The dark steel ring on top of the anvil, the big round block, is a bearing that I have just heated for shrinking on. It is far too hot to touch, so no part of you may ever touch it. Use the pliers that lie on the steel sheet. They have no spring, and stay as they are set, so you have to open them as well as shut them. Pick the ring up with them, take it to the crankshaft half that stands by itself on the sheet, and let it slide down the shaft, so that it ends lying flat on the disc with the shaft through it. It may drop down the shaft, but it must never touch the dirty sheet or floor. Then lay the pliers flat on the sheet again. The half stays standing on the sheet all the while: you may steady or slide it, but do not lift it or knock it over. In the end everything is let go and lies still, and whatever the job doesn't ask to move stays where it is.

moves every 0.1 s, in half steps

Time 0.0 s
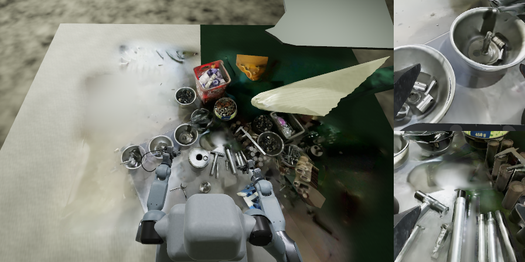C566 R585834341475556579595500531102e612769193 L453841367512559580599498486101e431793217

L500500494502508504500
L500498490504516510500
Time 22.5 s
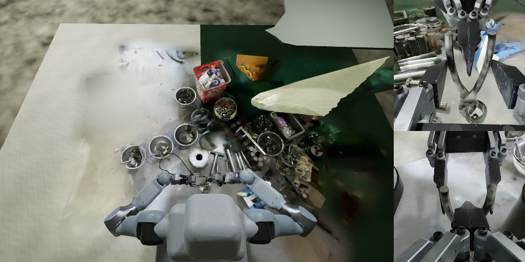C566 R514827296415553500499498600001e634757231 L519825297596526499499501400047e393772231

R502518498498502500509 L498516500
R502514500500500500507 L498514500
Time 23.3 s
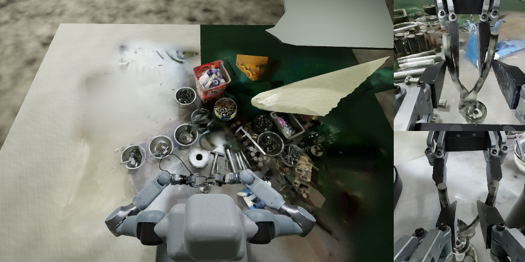C566 R514829296415553500500499600023e633758231 L519828297596526500499501400050e394773231

R500500502500500500534 L500502502
R500500502500500500534 L500500502
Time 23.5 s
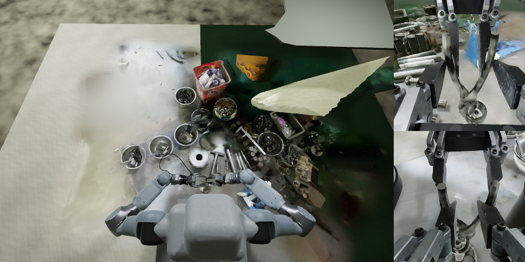C566 R514829296415553500500499600023e633758231 L519828297596526500499501400051e394773231

R500500502500500500534 L498500502500500500514
R500500502500500500534 L498500502500500500508
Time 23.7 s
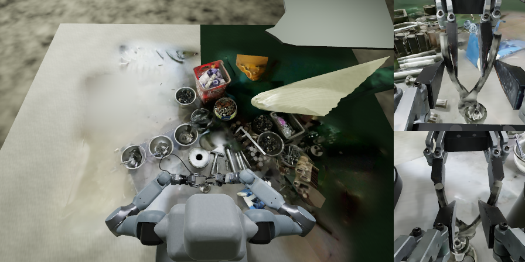C566 R514829296415552500500499600030e633758231 L519828297596526500499501400059e394773231

R500500502500500500531
R502502502500500500523 L500500502500500500494
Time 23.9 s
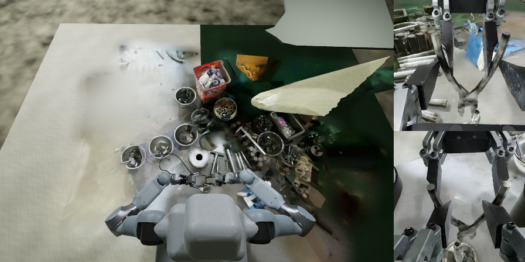C566 R514829296415552500499499600036e633759231 L519828297596527500499501400065e394773231

R502502502500502500521 L500500502500500500493
R502502502500502498521 L500500502500498500494
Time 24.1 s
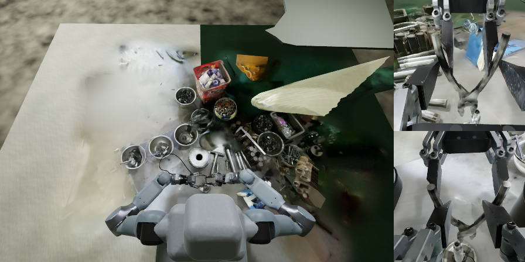C566 R514829296415552501500499600036e633759231 L519828297596527500499501400065e394773231

R502502500500500498521 L500500500500498500504
R502502500500500500521 L500498500500500500490
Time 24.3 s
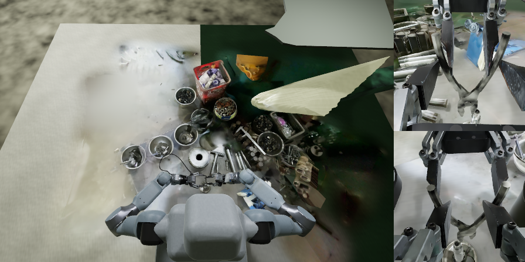C566 R514829296415553501500499600036e633759231 L519828297596527500500501400065e394773231

R500502500500500500521
R500502500500500500521 L500498500500500500504
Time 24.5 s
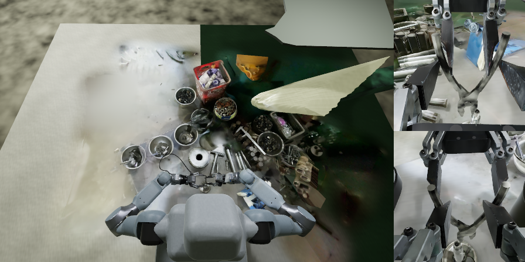C566 R514829296415552501500499600036e633759231 L519828297596527500500501400064e394773231

R502502500500500500521
R500502500500500500521
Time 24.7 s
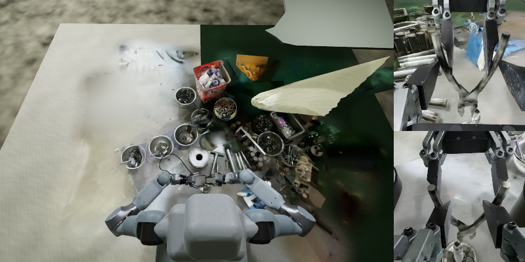C566 R514829296415552501500498600036e633759231 L519828297596527500500501400064e394773231

R500500500500500500521 L500498500500500498490
R498500500500500500521 L498496500
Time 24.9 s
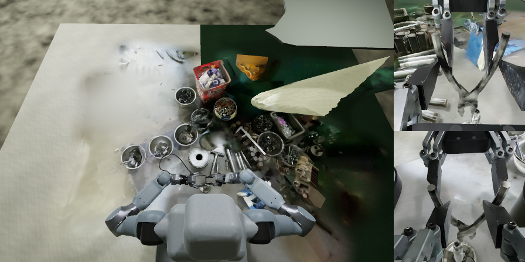C566 R514829296415552501500498600036e633759231 L519828297596527500500501400064e394773231

R496498500 L496494500
R496496500 L496492500
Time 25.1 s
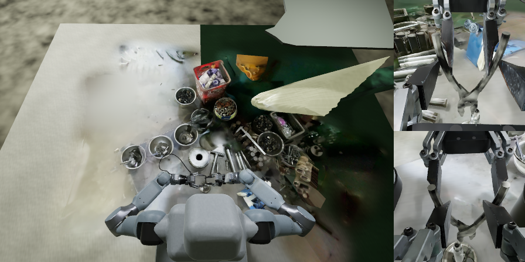C566 R513829296415552501500499600036e633759231 L518828297596526500500500400064e394773231

R494494500500500498496 L494490500
R494492500 L494490500
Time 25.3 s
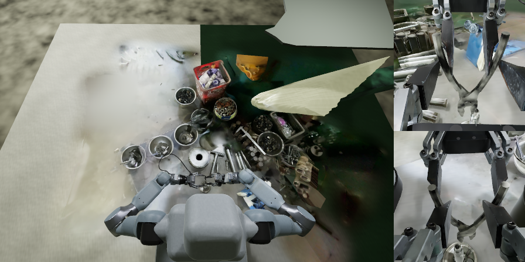C566 R513828296415553500500499600034e633759232 L518827297596526500500500400062e393772231

R492492500500500500494 L492488500
R490490500 L492488500500500500460
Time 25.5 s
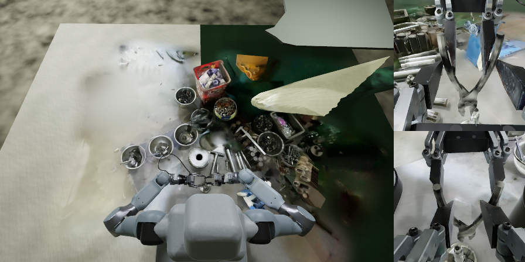C566 R512828296415553500500499600029e633759232 L517826297596526500500500400056e392771231

R488490501500500500494 L490488500500500500460
R488488501 L490486500500500500460
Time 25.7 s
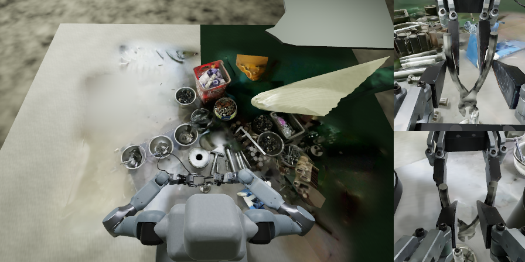C566 R511827296415553500500499600021e633759232 L516825297596527500500500400048e392771231

R486486501500500500496 L490486500500500500460
R486486499 L490486500500500500460
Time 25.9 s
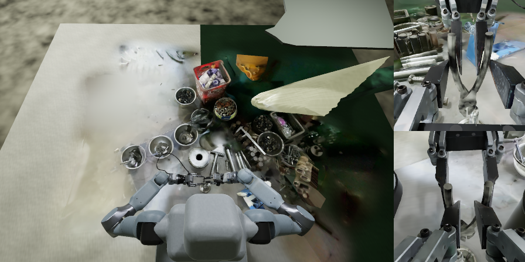C566 R510826297415553501500499600015e632759232 L515824297596527500500500400042e391769230

R484484499500500502496 L488486501500500500460
R484484499 L488486499500500500460
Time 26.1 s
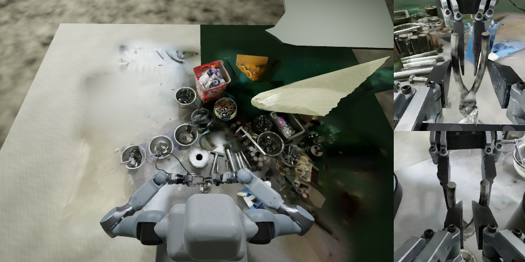C566 R509825297415553501500499600012e632760232 L513822297596526500500501400039e389768230

R482482499 L486486501500500500461
R478476499 L484490499500500500461
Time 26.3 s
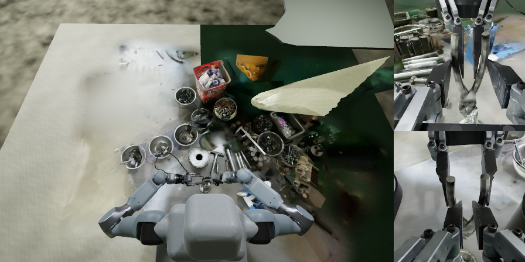C566 R508824297416554501501499600012e632760233 L512821297597526500500501400039e388767230

R488478499502498502488 L466498500500500504461
R500480498502498502488 L448508498500500506490
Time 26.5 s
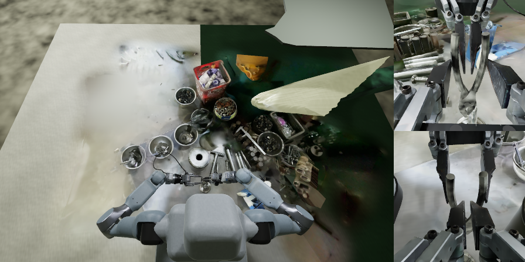C566 R508823297415553501500499600004e632760233 L509820297596527500499501400039e386764230

R518474497500500502493 L424530504499500526490
R528466499 L410550506498498542490
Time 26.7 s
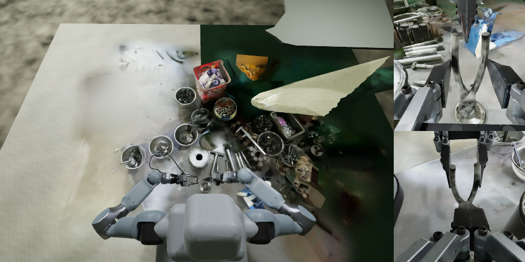C566 R510821297415553501501499600000e634757232 L501824297593538500500500400039e383760230

R530460499 L422554508500500548490
R530456497 L444556507500500548490
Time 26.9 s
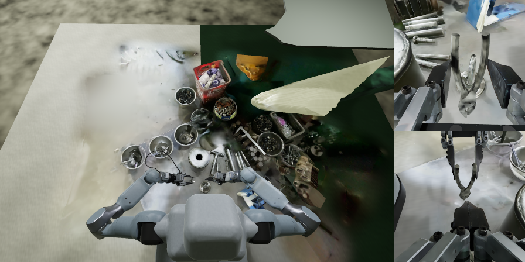C566 R514817297415553501501500600000e636753232 L493830298585553500500500400039e380755231

R528454497502498502517 L460560506500500550490
R526454497502498502517 L464564506500500550490
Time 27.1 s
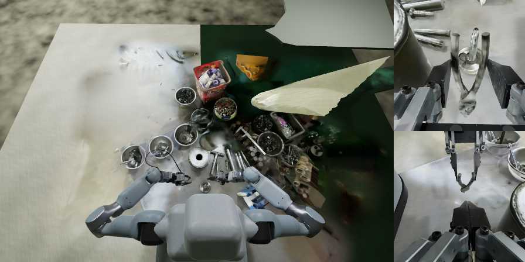C566 R517814297415553501501499600007e639748231 L488837299573568500500499400039e379754233

R522452495502498502531 L472568505500502548490
R520454495500498502522 L478574505500502548490
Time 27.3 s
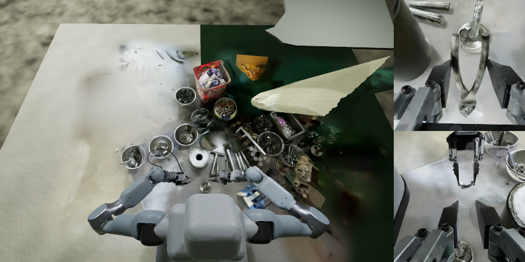C566 R520810297415553501501499600024e641744231 L485845300560580500500500400039e381756236

R512464495500498502531 L482586505498500548490
R506474498502498502521 L484596505498500546490
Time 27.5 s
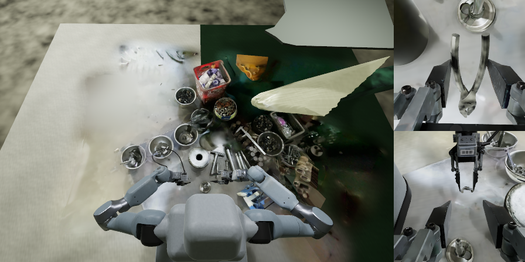C566 R521807297415553501501499600042e642741231 L483853300545589500500500400039e385761240

R500484496500498502513 L488598503500500538490
R496490496 L488596501499500532490
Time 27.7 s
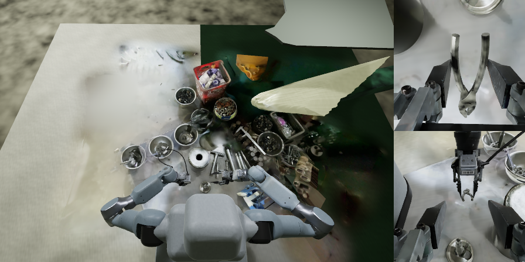C566 R522806297415553501501499600049e642740231 L482862301534594500500500400039e389767244

R496492496 L488584499497500522490
R496492496 L490574500497500514490
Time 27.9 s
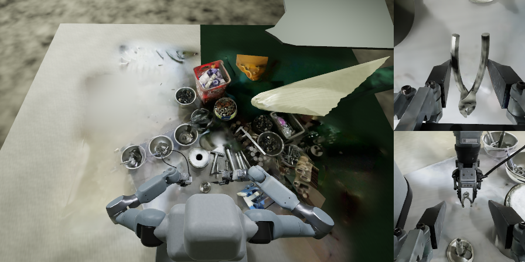C566 R522806297415553501501499600049e642740231 L482870300528596499500499400039e393770246

R494492496 L486562503500498510490e530532495
R494492496 L490554502500498508490e527530487
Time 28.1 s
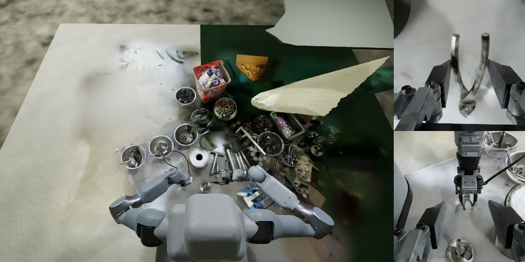C566 R522806297415553501500499600049e642740231 L481875301526597500500500400039e396773246

R496494498 L498546496
R498496498 L502542500
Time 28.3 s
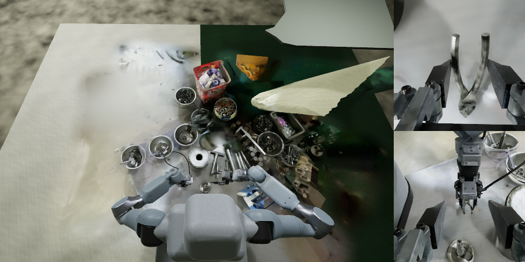C566 R521806296415553501500499600049e642740231 L482879301525597499500499400039e398775245

L504540502
L504542498
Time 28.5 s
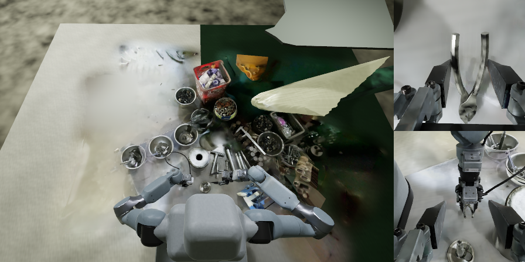C566 R521805296415553500500499600049e642740231 L484882301525597500501499400039e400777245

L500542496e525524487
L498544496e527524483
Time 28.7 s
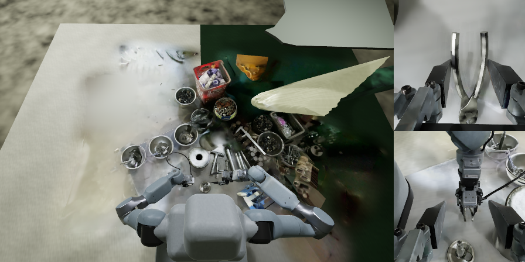C566 R521805296415553500500499600049e642740231 L485885301525597500500500400039e403779244

L496544496
L494542496
